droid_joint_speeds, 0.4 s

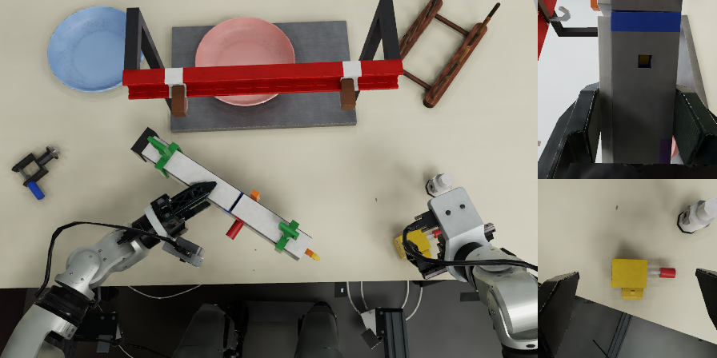R joints -15 -83 -16 -18 74 82 13, 262 -265 130, 49 17 -86, 40 -91 5, 82. L joints -29 59 -35 2 40 -30 19, 322 72 129, 58 -82 3, 3 -1 -100, 41. Camera 136 -21 830, 28 1 -96, 2 -100 0

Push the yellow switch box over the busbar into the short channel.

[-0.90, 0.19, 1.11, 0.39, -0.13, 0.05, -0.01, 0.09, 0.00, 0.00, 0.00, 0.00, 0.00, 0.00, 0.00, 1.00]
